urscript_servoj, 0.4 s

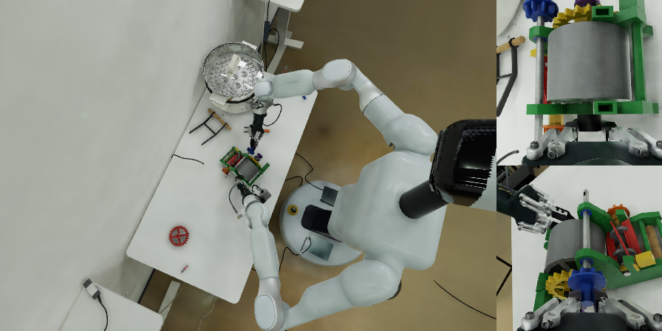R joints 12 52 -84 49 76 -13 -69, 511 -147 87, -13 79 -60, 78 -30 -56, 16. L joints 9 -48 60 -96 10 23 18, 526 20 53, 52 -46 -72, -69 27 -67, 27. Camera 390 213 1336, 9 -21 -97, -93 -37 0
servoj([0.2113, 0.9019, -1.4673, 0.8574, 1.3294, -0.2287, -1.2006]) # right
rq_move(211) # right
servoj([0.1606, -0.8336, 1.0506, -1.6711, 0.1830, 0.3993, 0.3212]) # left
rq_move(178) # left

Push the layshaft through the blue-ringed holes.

servoj([0.2098, 0.9210, -1.4623, 0.8484, 1.3356, -0.2367, -1.1906]) # right
rq_move(255) # right
rq_move(255) # left
